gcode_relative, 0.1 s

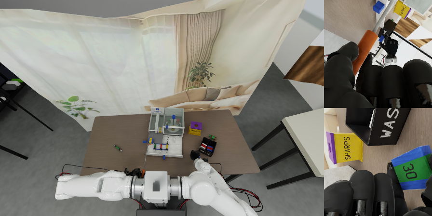R 312 -327 75, 18 -44 -88, -91 -41 1, 41, tips -30 -112 201, -4 -164 185, -18 -126 102, 0 -129 94, 5 -127 81. L 146 137 121, 28 -51 -81, 7 -83 55, 16, tips -16 148 188, -7 163 183, -16 121 101, -5 122 92, 9 124 83. Camera -127 -53 1317, 62 3 -78, 1 -100 -3

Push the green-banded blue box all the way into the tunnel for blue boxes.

T1 G91 G1 X9.5 Y23.0 Z11.5 A0.1 B0.0 C3.4 S0.0
T2 G91 G1 X0.0 Y0.0 Z0.0 A0.0 B0.0 C0.0 S0.0
